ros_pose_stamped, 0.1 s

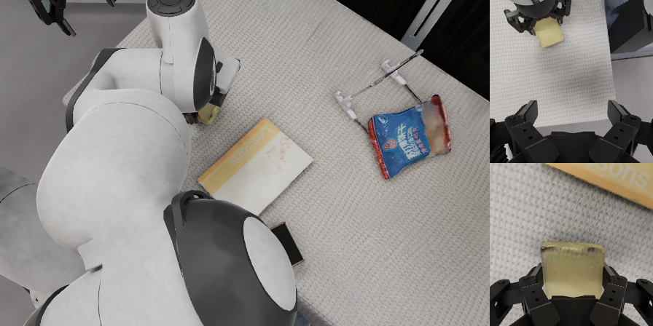R 366 307 41, 3 -2 -100, -96 -27 -3, 65. L 312 503 227, -2 -26 -96, -100 10 0, 85. Camera 107 -23 828, 26 21 -94, 63 -78 0
right_pose: {position: {x: 0.3657, y: 0.3075, z: 0.0405}, orientation: {x: -0.796, y: 0.604, z: -0.018, w: 0.002}}
right_gripper: {position: 0.0649}
left_pose: {position: {x: 0.3119, y: 0.5031, z: 0.2266}, orientation: {x: 0.667, y: -0.733, z: 0.090, w: 0.098}}
left_gripper: {position: 0.0848}

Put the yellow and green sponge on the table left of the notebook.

right_pose: {position: {x: 0.3624, y: 0.3112, z: 0.0298}, orientation: {x: -0.799, y: 0.602, z: 0.001, w: -0.001}}
right_gripper: {position: 0.0850}
left_pose: {position: {x: 0.3117, y: 0.5031, z: 0.2267}, orientation: {x: 0.667, y: -0.733, z: 0.090, w: 0.098}}
left_gripper: {position: 0.0850}
